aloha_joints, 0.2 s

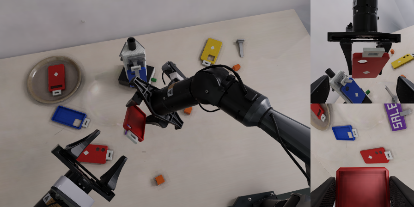R joints 25 99 -80 32 50 59, 321 7 227, 19 61 -77, -61 -55 -58, 59. L joints -20 65 -15 46 -52 2, 233 93 270, 61 -79 -4, -67 -49 -56, 80. Camera 116 11 764, 37 -8 -92, -21 -98 0
[-0.344, 1.141, -0.265, 0.797, -0.906, 0.028, 0.80, 0.429, 1.729, -1.404, 0.567, 0.865, 1.031, 0.60]

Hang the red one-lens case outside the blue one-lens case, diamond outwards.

[-0.337, 1.149, -0.265, 0.799, -0.915, 0.023, 0.80, 0.450, 1.730, -1.440, 0.547, 0.888, 1.122, 0.19]
